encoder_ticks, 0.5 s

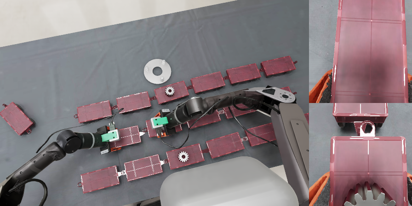R joints 15 154 -66 -27 -51 -1, 357 25 55, 1 61 -79, 100 -2 0, 75. L joints -13 123 -68 -1 46 46, 356 218 35, -2 -57 -82, -100 3 1, 75. Camera 214 82 923, 28 -8 -96, -26 -97 0
2216,3795,1292,1741,1471,2032,75,1899,3445,1277,2033,2574,2573,75

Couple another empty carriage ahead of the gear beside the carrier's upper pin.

2218,3795,1293,1741,1473,2033,62,1897,3446,1275,2035,2568,2573,61
